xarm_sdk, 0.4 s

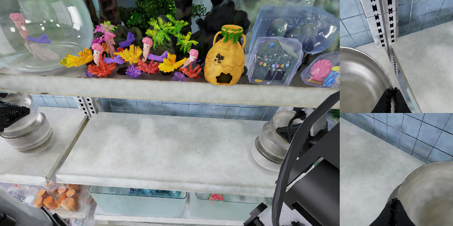R 231 -352 180, 78 34 -52, 45 -89 10, 3. L 317 407 198, 75 -38 -54, -46 -89 -2, 6. Camera -83 -4 555, 73 -5 -68, -5 -100 2
right.set_servo_cartesian([230.7, -352.5, 180.1, 169.7, -57.8, 35.4])
right.set_gripper_position(23)
left.set_servo_cartesian([316.8, 407.2, 198.1, -178.1, -57.2, -28.9])
left.set_gripper_position(57)

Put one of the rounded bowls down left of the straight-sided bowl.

right.set_servo_cartesian([228.9, -347.6, 185.0, 162.5, -66.3, 43.0])
right.set_gripper_position(0)
left.set_servo_cartesian([317.0, 407.3, 198.4, -177.9, -57.3, -29.0])
left.set_gripper_position(0)
